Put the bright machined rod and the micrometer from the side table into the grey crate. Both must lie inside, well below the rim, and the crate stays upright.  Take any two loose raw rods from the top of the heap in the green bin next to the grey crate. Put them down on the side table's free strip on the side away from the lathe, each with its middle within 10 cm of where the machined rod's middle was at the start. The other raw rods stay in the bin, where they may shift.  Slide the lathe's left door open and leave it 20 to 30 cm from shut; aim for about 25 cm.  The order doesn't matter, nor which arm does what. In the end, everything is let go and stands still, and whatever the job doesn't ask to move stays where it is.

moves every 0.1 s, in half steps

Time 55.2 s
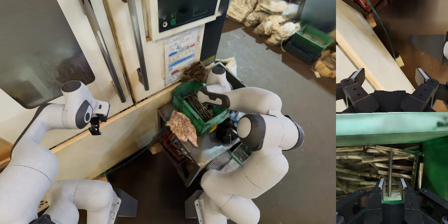C558 R570756420501600500553499415025e586637315 L413714359502600501498501400085e410631240

R495540503503508501500
R495538503504510502500
R495536503504510502500
R497536502504508502500
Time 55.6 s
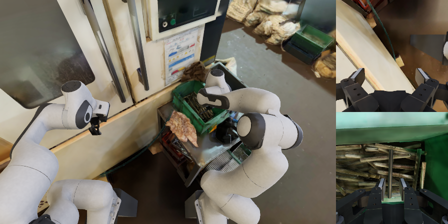C558 R569760419501600500553499415025e587638317 L413714359502600501498501400085e410631240

R497530502504508502500
R498524504503508501500e496506509
R500518504503510501500
R500516504503510501500
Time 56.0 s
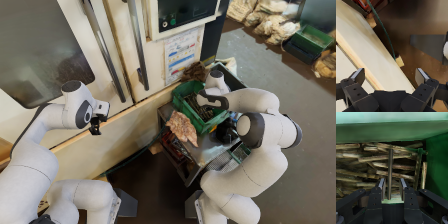C558 R569762419501600499553499415025e587639317 L413714359502600501498501400085e410631240

R500512504504510502500
R500510504504510502500
R499510503504508502500
R498508501
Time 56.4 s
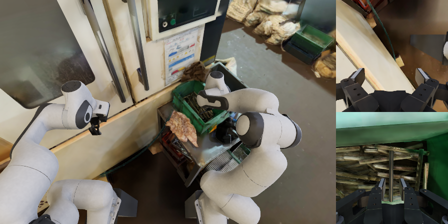C558 R569763420501600501550501413025e587639318 L413714359502600501498501400085e410631240

R497506499
R497504499
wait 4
R499514503
R499526505
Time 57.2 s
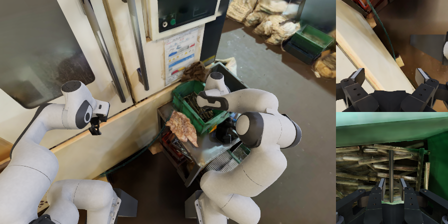C558 R569764420500600501549501413025e587639318 L413714359502600501498501400085e410631240

R499528505
R499530505
R500528507497498499500
R503524510
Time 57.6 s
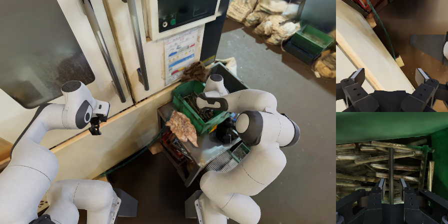C558 R568768419498600500549501413025e588641320 L413714359502600501498501400085e410631240

R504516511
R506512515
R509508515
R508506514
